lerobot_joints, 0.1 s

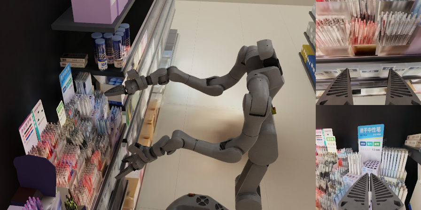R joints -47 -12 -13 -98 15 -42 7, 667 -78 308, 90 36 -24, 37 -93 0, 5. L joints 68 0 1 -102 0 55 -1, 524 224 24, 76 -1 -65, -2 -100 -1, 119. Base. Camera 89 1535 1385, 14 -81 -56, -99 -17 0
{"right_j1.pos": -46.7, "right_j2.pos": -11.6, "right_j3.pos": -12.5, "right_j4.pos": -98.2, "right_j5.pos": 15.3, "right_j6.pos": -41.5, "right_j7.pos": 7.4, "right_grip.pos": 4, "left_j1.pos": 67.8, "left_j2.pos": 0.4, "left_j3.pos": 0.7, "left_j4.pos": -101.8, "left_j5.pos": 0.5, "left_j6.pos": 54.5, "left_j7.pos": -0.7, "left_grip.pos": 99, "forward.pos": 0.0, "left.pos": 0.0, "turn_left.pos": 0.0}

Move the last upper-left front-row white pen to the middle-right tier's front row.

{"right_j1.pos": -47.4, "right_j2.pos": -11.3, "right_j3.pos": -12.8, "right_j4.pos": -97.0, "right_j5.pos": 15.3, "right_j6.pos": -39.7, "right_j7.pos": 7.2, "right_grip.pos": 0, "left_j1.pos": 67.8, "left_j2.pos": 0.4, "left_j3.pos": 0.7, "left_j4.pos": -101.8, "left_j5.pos": 0.5, "left_j6.pos": 54.5, "left_j7.pos": -0.7, "left_grip.pos": 99, "forward.pos": -0.1, "left.pos": -0.2, "turn_left.pos": 0.0}
